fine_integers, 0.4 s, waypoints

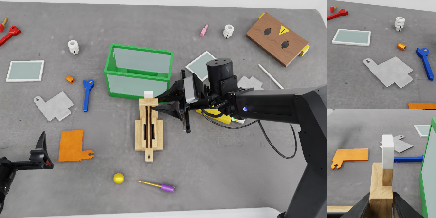R 333 -24 90, 1 96 -26, 100 -1 1, 18. L 236 291 118, 95 -6 -30, -3 -99 11, 113. Camera 1 4 704, 46 -7 -89, -4 -100 5
33266,-2356,8954,-14098,-13998,-10832,1800,23551,29104,11783,24485,666,17874,11342

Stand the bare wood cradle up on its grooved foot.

33216,-2386,8499,-14185,-13955,-10789,0,23553,29105,11781,24488,663,17873,11341
